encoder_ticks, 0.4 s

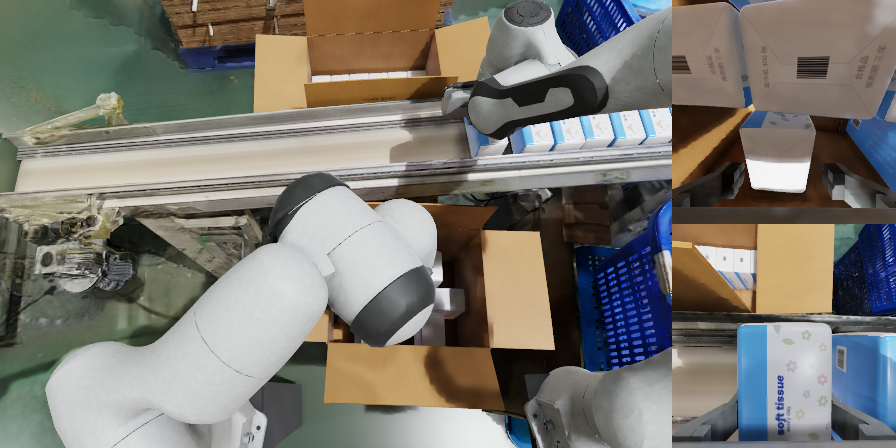R joints -5 31 15 -118 -19 146 67, 575 -238 88, -1 -6 -100, 2 -100 6, 47. L joints -52 64 -5 -121 -25 161 18, 184 10 -198, -38 18 -91, -8 -98 -16, 68. Camera 49 80 906, 35 1 -94, -4 -100 -3
1989,2399,2213,703,1828,3708,2814,47,1456,2774,1992,672,1760,3884,2256,68

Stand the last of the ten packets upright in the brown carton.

1978,2362,2229,696,1846,3677,2802,44,1443,2669,2007,609,1763,3836,2241,68
